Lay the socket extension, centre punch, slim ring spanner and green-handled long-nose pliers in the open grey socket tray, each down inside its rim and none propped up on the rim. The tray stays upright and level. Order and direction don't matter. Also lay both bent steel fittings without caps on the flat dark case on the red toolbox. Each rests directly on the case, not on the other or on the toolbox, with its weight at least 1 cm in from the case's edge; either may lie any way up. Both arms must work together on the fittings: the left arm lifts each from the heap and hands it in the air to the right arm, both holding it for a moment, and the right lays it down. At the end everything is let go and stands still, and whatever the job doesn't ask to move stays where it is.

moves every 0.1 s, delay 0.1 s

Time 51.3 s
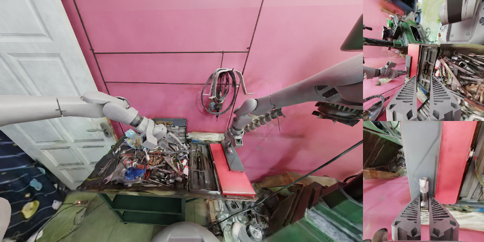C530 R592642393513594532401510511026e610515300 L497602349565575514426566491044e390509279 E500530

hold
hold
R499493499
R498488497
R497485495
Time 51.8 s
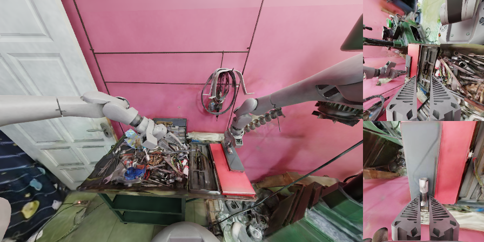C530 R591641392513594532401510511027e610515300 L497602349565575514426566491044e390509279 E500530

R499488496
R500488498500501500517
R502487498500501500517
R501485499500500500510
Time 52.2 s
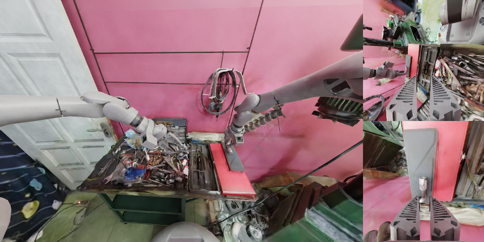C530 R590636392513594532401510511038e611511299 L497602349565575514426566491044e390509279 E500530

R502485499
R502485499
R502491498
R501497498
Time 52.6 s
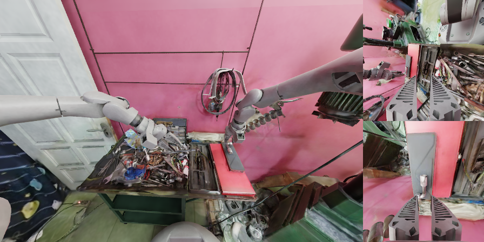C530 R590630392513594532401510511043e612509297 L497602349565575514426566491044e390509279 E500530

R501500498
hold
hold
R502500499
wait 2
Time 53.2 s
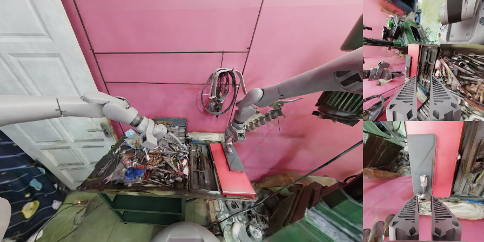C530 R590630391513594532401510511043e612508297 L497602349565575514426566491044e390508279 E500530

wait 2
L492511508499498504500e504497506
L468536527498491516500e513491518
L432559547496483530500e525483530
L399561556496477540500e535477536
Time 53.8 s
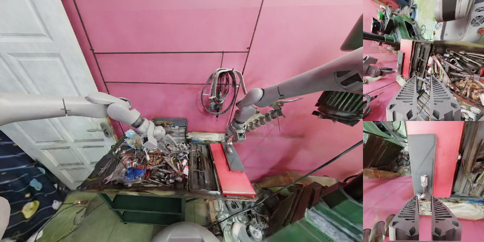C530 R591630391513594532401510511043e612508297 L487612356551584516418554482044e394506283 E500530

L380543552498475544500e541474535
L387516539500478539500e539476528
L424497525501486526500e527483517
L469493513501494511500e513492507
